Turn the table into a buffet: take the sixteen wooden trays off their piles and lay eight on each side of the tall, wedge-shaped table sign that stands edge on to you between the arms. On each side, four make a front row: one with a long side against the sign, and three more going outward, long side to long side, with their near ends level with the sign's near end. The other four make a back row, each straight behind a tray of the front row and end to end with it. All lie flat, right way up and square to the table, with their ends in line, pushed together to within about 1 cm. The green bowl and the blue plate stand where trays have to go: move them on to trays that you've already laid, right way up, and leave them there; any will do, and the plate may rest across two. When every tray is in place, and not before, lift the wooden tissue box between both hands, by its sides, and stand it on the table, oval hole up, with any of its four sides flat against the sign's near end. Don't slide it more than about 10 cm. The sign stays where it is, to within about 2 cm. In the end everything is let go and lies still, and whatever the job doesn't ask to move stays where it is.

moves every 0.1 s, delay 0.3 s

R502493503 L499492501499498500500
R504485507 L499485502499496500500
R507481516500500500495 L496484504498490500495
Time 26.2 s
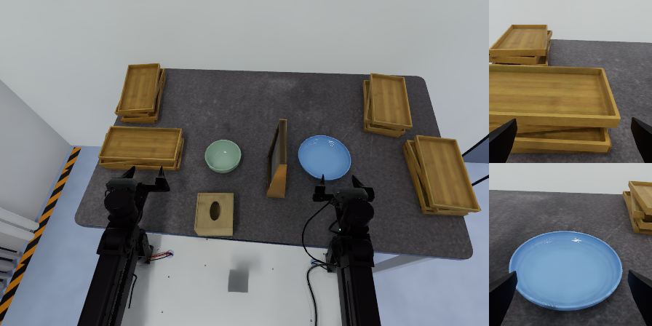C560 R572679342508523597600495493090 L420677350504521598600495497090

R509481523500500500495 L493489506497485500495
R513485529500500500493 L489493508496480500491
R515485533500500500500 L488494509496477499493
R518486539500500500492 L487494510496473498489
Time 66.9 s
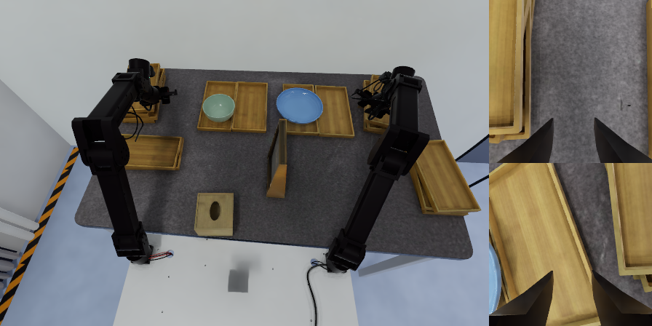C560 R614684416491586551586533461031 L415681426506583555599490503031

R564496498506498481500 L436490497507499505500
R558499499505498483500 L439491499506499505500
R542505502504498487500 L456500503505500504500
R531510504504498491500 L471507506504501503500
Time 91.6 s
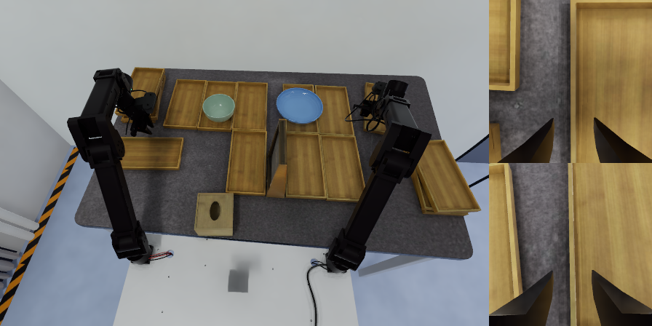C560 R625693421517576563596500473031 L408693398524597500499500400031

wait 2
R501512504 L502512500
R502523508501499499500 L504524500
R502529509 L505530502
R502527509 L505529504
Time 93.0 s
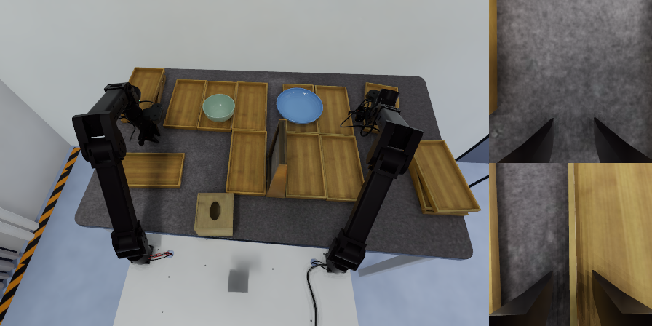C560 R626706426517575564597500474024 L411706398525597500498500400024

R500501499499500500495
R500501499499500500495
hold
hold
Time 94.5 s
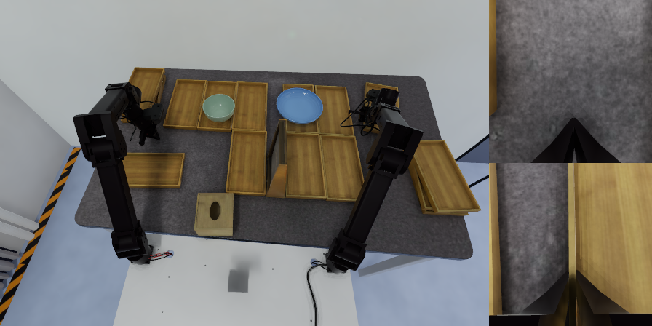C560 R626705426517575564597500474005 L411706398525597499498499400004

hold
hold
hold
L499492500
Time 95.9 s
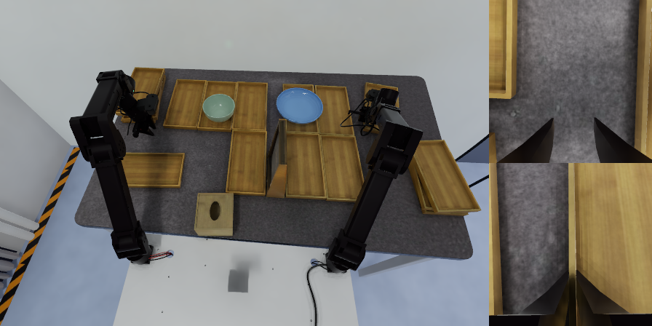C560 R626705426517575563597500474005 L410695398525597498499499400031

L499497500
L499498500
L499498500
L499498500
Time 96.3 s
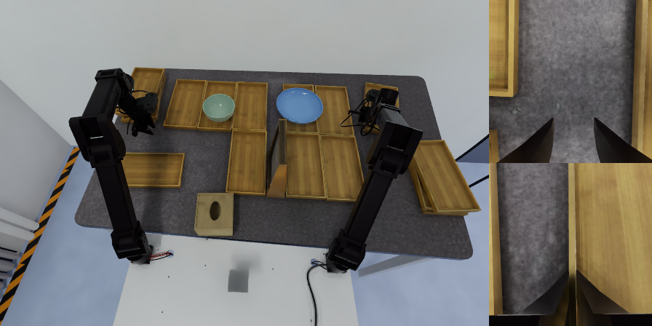C560 R626705426517575563597500474005 L410693398525597498498499400031

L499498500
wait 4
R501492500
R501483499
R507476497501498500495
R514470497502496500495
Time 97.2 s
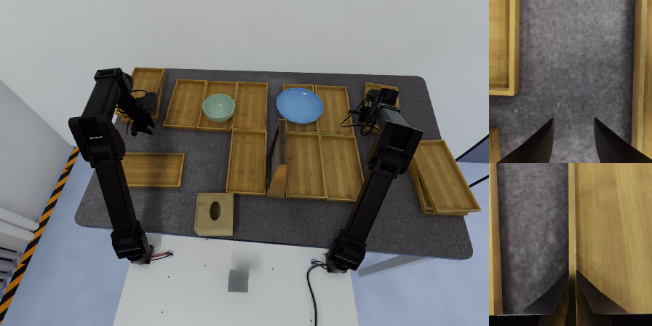C560 R626705426517576563597500474005 L409693398525597499498499400031

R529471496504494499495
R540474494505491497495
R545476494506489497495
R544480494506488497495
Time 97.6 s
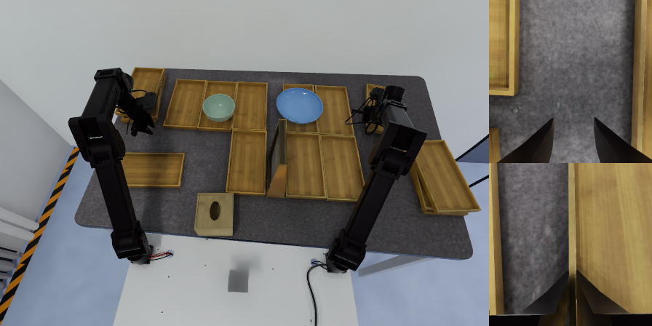C560 R628702422514579560597501476005 L409693398525597499498499400031

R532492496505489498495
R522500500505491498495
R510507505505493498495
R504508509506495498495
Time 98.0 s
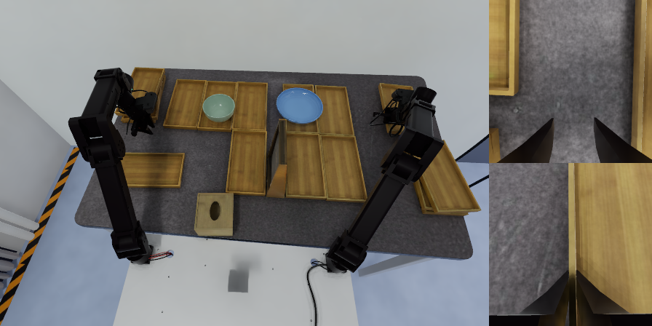C560 R644698416508578562599501486005 L409693398525597499498499400031

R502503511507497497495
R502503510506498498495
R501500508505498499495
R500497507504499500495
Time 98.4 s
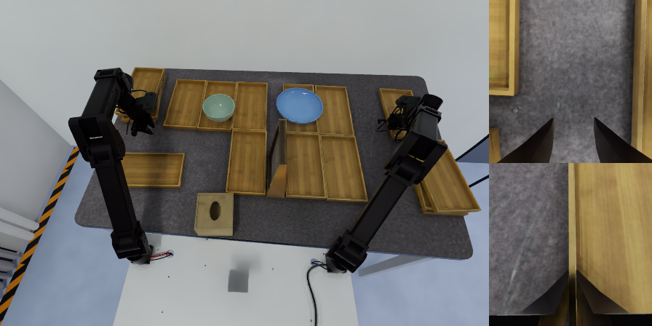C560 R647703414505578562600501491005 L409693398525597499498499400031

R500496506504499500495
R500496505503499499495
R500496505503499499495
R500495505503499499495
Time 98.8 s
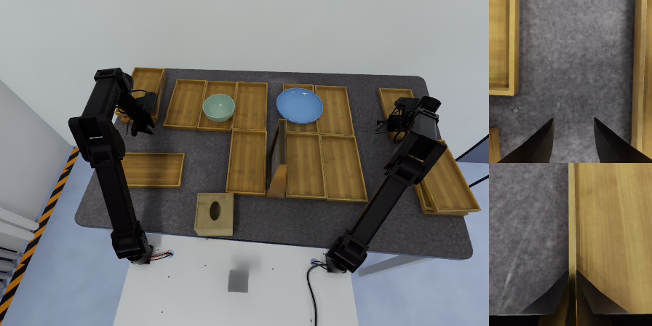C560 R648705415505577563600500492005 L409693398525597499498499400031

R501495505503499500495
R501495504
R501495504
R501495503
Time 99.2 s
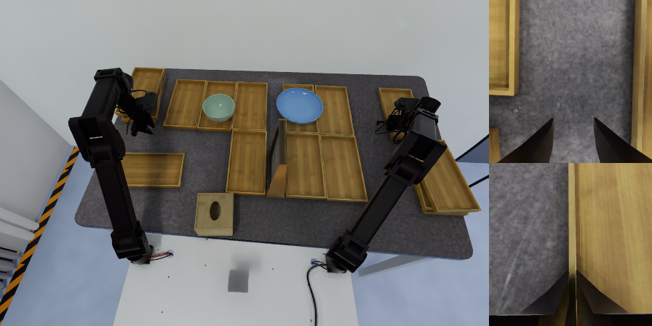C560 R648705415505577564600500492005 L409693398525597499498499400031

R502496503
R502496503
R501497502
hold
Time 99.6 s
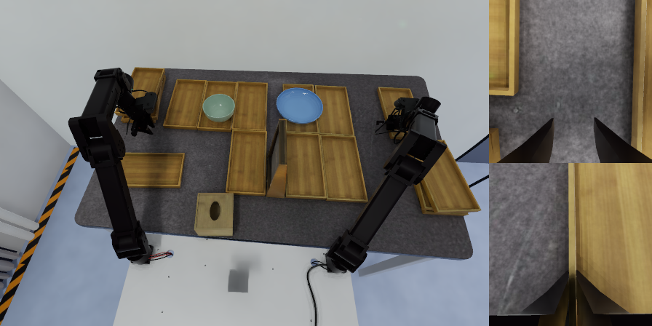C560 R647705416504576565600501493005 L409693398525597499498499400031

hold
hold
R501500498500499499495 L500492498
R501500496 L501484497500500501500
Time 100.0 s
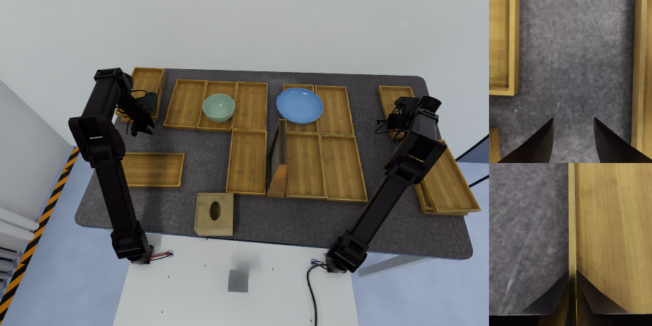C560 R648704417505575566600500493005 L409693398525597499498499400031

R501500496500498500495 L505486484500500506500
R502498496 L509494472500500511500
R501498498 L513502464500500516500
R500499499 L512506463501499518500
R499499499500499499521 L508513474501499514500
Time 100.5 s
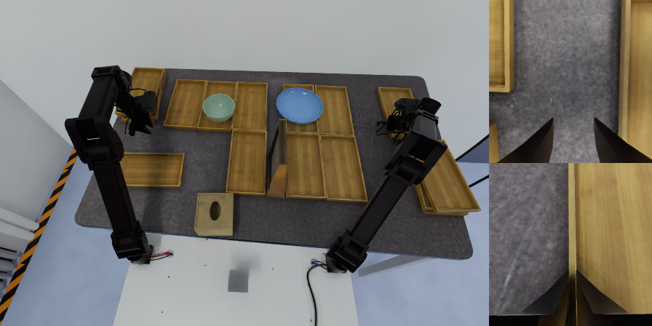C560 R648705416504575565600500494005 L410688393521598498497499400031

R499499499500499499521 L504518486502499509500
R499495497499500500518 L500514496502499505500
R498493493498500501505 L500505501502499502500
R497488489497500501506 L500500503
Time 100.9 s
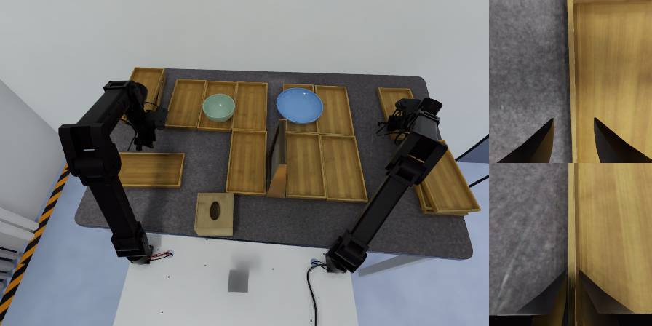C560 R648704416504574567600499495017 L414691380502600498497498400031

R498484487497500501500
R499481481497502502500
R500479477497504502500
R506480464497511502500
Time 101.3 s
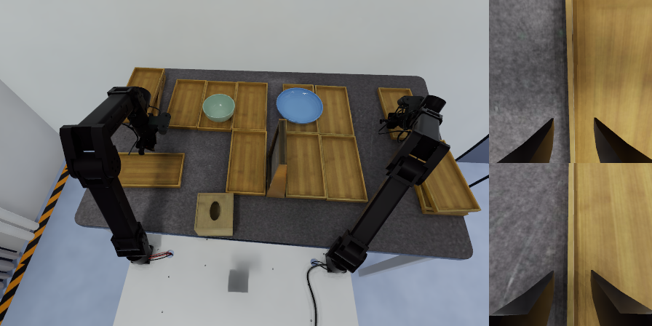C560 R649699415505573568600498495030 L414693379500600499497499400031

R511484453497518502500
R519489443497526502500
R523491440498529501500
R523492439498531501500
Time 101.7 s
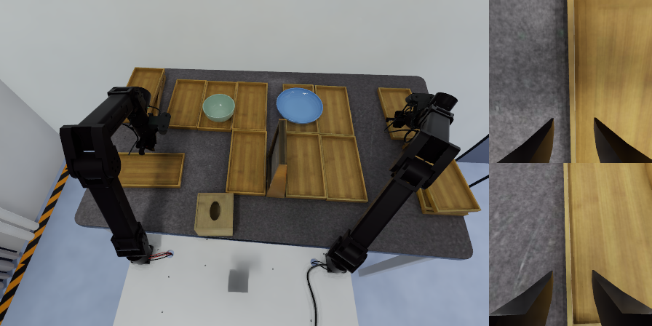C560 R649690406509574567599499489031 L414693380500600500498500400031

R523493438499531501500
R522494438499531502500
R523495437499531502500
R522496436498531501500
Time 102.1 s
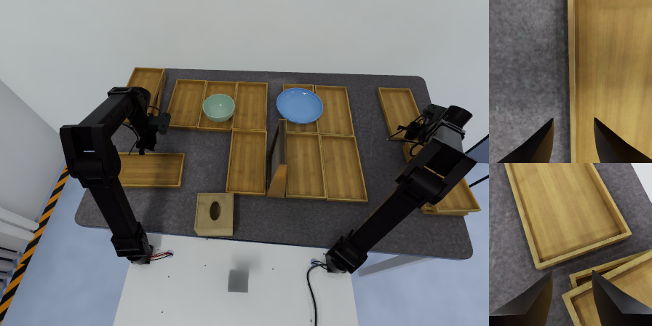C560 R656685385530574560590499456031 L414693380500600500498500400031

R521497436498531501500
R520498435498531501500
R520499435499531502500
R520500434499531502500
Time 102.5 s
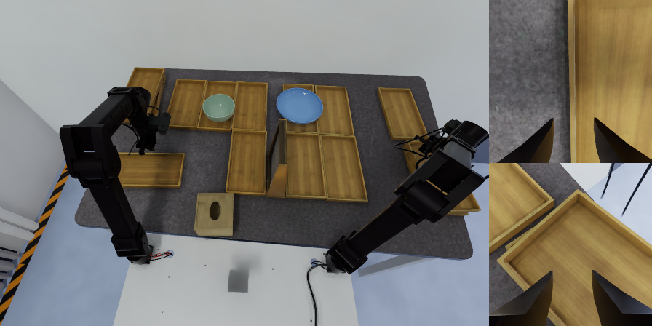C560 R663682362549574546568500427031 L414693380500600500498500400031

R518501434498532502500
R515503437497530502500
R513505440498528502500
R509511453498521502500
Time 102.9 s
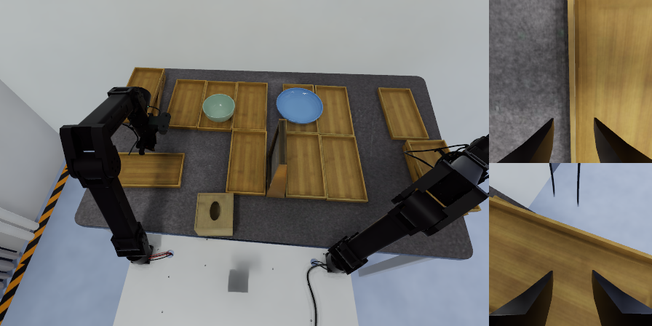C560 R671679339563574526537501407031 L414693380500600500498500400031

R505516465498516502500
R500513481498509502500
R498509489497505502500
R497504493497503501500
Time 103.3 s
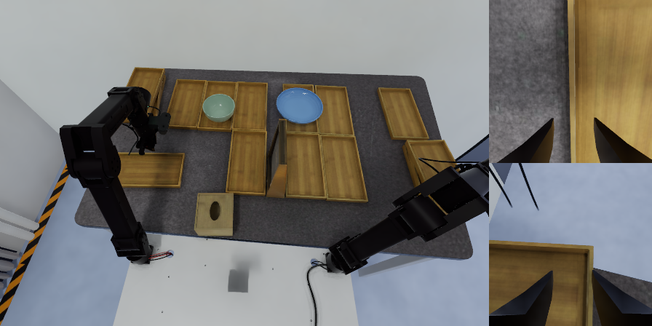C560 R676681321567574507508502400031 L414693380500600500498500400031

R497504493497503501500
R497504493497502501500
R497504494497502501500
R497503495
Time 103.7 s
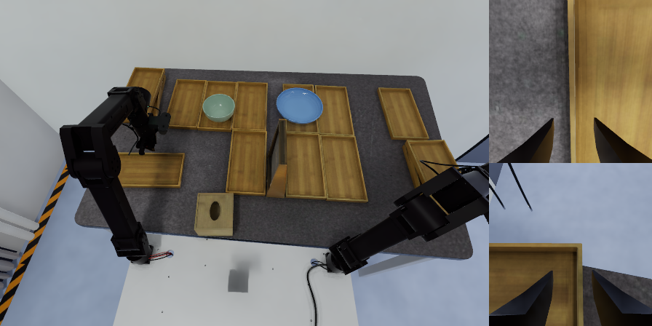C560 R676682319567574504504502400031 L414693380500600500498500400031

R497503497
R498502498
hold
hold
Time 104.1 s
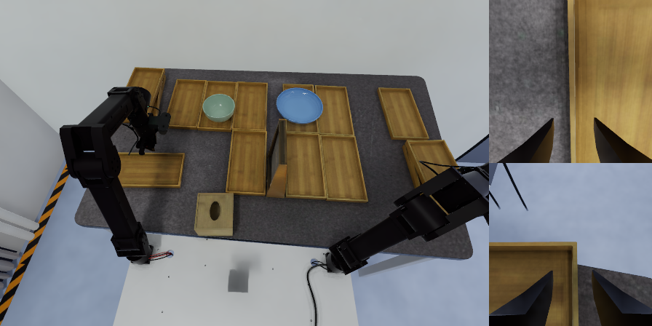C560 R676683318567575502503500400031 L414693380500600500498500400031

hold
L501512500
L500524500
L500529501
L500529502
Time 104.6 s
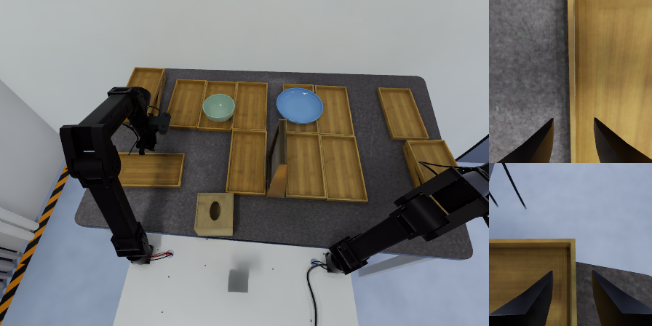C560 R675683317566575501503499400031 L414694379500600500498500400031

L500522502
L500517502
L499509502
L499504501
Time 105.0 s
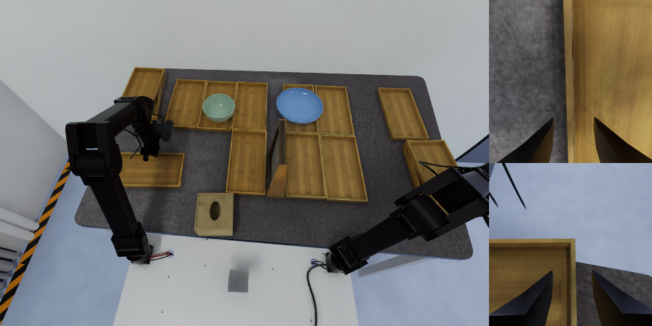C560 R675683317566575501503499400031 L414704379500600499498499400031

L499501500500499500469
L500501500499499500469
L500501500500500500482
L499501499499500500495
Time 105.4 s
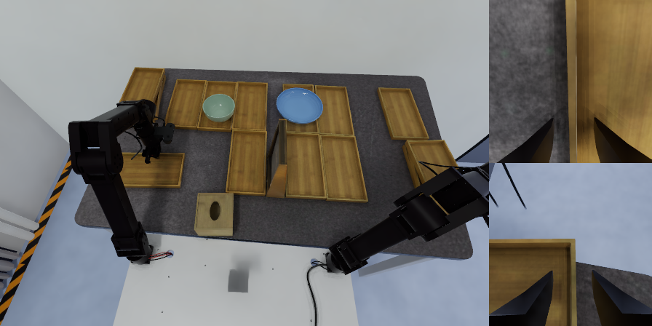C560 R675683317566575501503499400031 L414707379500600500498500400024

L499501499499500500495
L500501499499500500495
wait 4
L500492499
L500483499
L501466500500496501495
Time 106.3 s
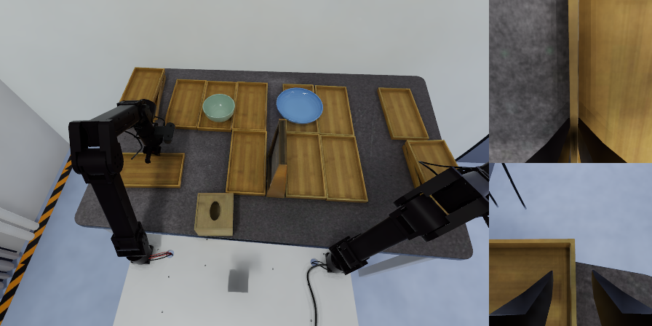C560 R675683317566575501503499400031 L414707380500600500498500400005

L502453502502492501495
L505452501502485501495
L507458498500479501495
L509463497499474501495
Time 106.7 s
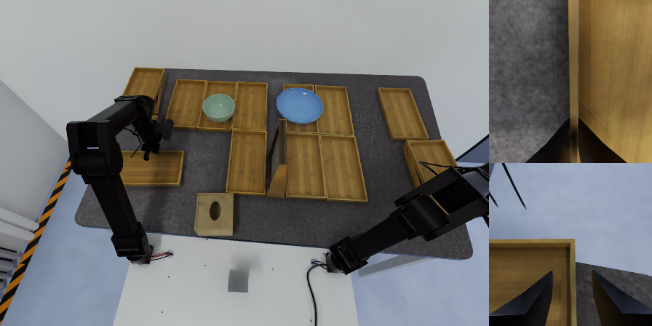C560 R675683317566575501503499400031 L414700380500600499501499400005

L510465498500472501495
L510469500500470501495
L511472501500470501495
L512478503500470501495
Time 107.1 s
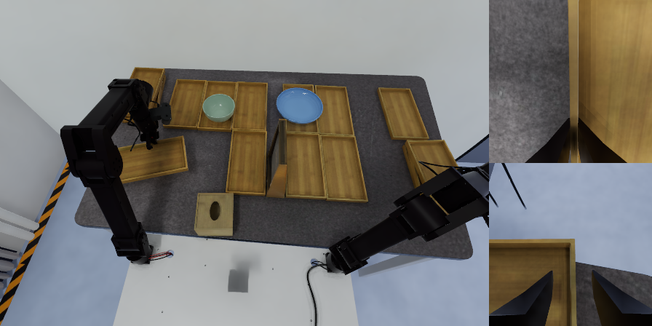C560 R675683317566575501503499400031 L417686380500600499526499403005

L513482503500470501495
L513486505500470500495
L513487507500470500495
L514490509501470500495
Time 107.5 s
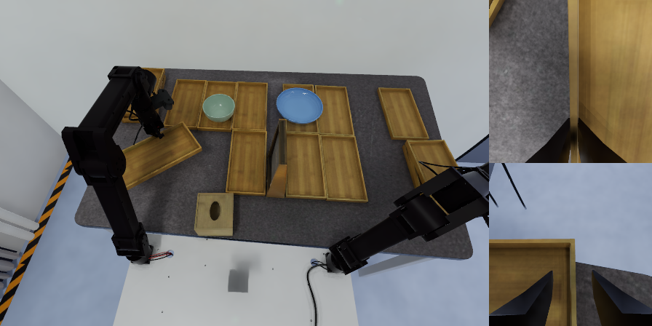C560 R675683317566575501503499400031 L422677381500600498559499419005

L516492509501470500495
L517494510501470500495
L517495510501470500495
L519497509501471500495
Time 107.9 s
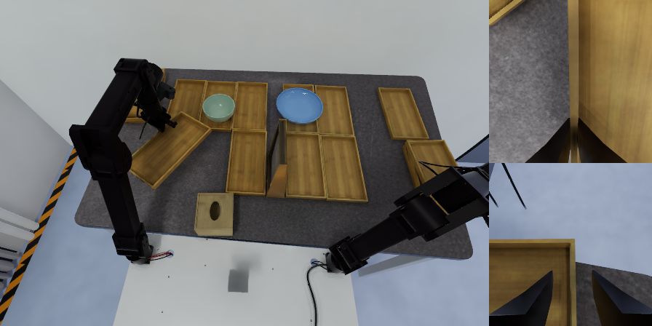C560 R675683317566575501503499400031 L427674383500600498584499446005

L521498509501472500495
L523502507502476499495
L525505504503480499495
L527511499504490499495
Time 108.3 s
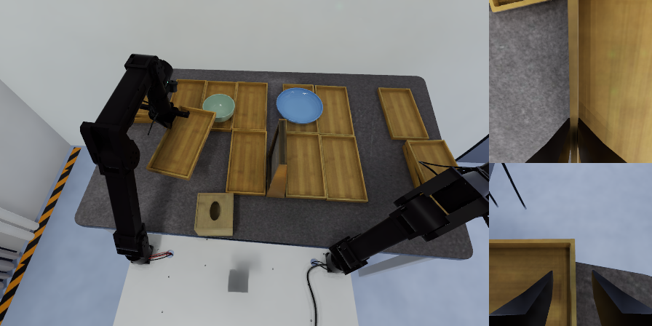C560 R675683317566575501503499400031 L434674386500600497598499478005

L529515496505498499495
L523521496505502499495
L517525498505503499495
L508526501505502499495
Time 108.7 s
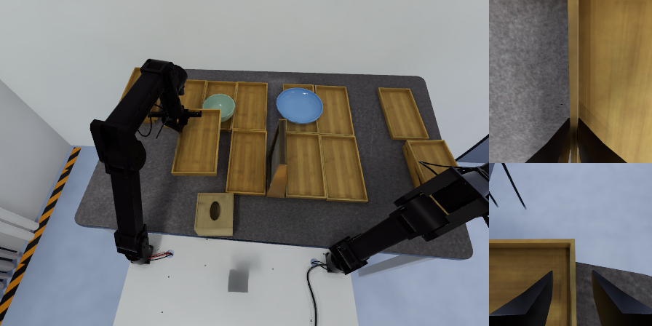C560 R675683317566575501503499400031 L443679384500600496600500498005

L504524503506502499495
L501520505506501499495
L500518506505501499495
L499515506505500499495
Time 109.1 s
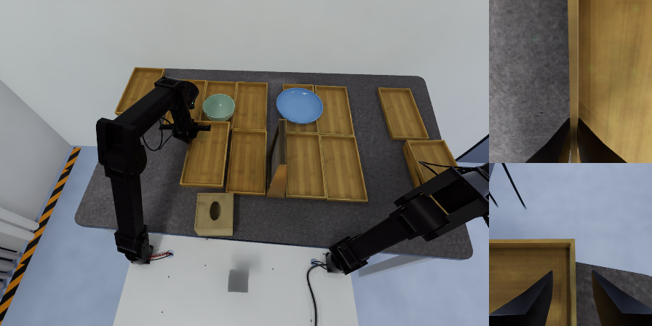C560 R675683317566575501503499400031 L448691380500600496600499494005

L498513506504500499495
L498511506504500500495
L499510506504501500495
L499510505503501500495
